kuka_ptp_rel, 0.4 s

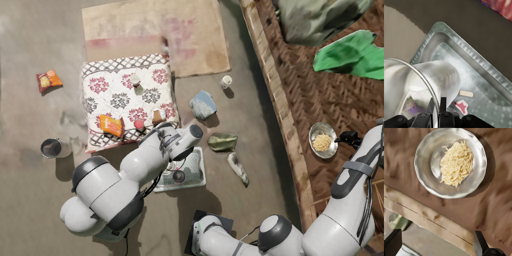R joints -17 15 -16 -69 4 83 -1, 536 -579 592, 0 0 -100, -52 -85 0, 85. L joints -8 18 -25 -137 3 130 -99, 313 46 143, -37 14 -92, 81 -43 -40, 8. Camera 289 115 1386, 17 -10 -98, 28 -95 15

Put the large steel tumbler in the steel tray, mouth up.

R: GRIP(85.9)
L: PTP_REL {A1 -0.41, A2 1.36, A3 0.55, A4 0.22, A5 0.66, A6 1.06, A7 -0.39}
L: GRIP(0.1)
